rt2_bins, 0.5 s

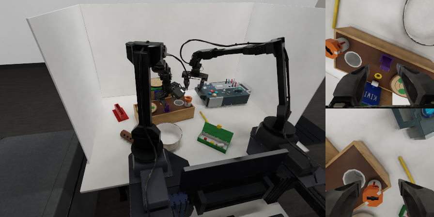R 400 -43 180, 6 -1 -100, -49 -87 -2, 64. L 327 129 157, 12 -16 -98, -46 87 -19, 60. Camera -402 323 664, 79 -17 -59, -21 -98 0

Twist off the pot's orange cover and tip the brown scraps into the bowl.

0 107 154 134 132 138 111 19 122 124 125 110 119 164 30
